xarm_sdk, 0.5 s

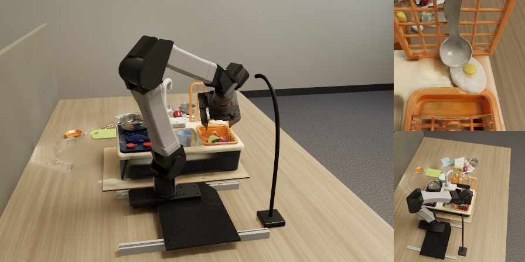R 214 -211 136, 75 -10 -65, -8 -100 6, 74. Camera -903 115 597, 90 -20 -38, -22 -98 1
arm.set_servo_cartesian([213.7, -211.2, 136.1, 175.0, -49.0, -0.8])
arm.set_gripper_position(850)

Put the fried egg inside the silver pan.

arm.set_servo_cartesian([240.2, -245.3, 157.4, 180.8, -49.4, 4.2])
arm.set_gripper_position(834)
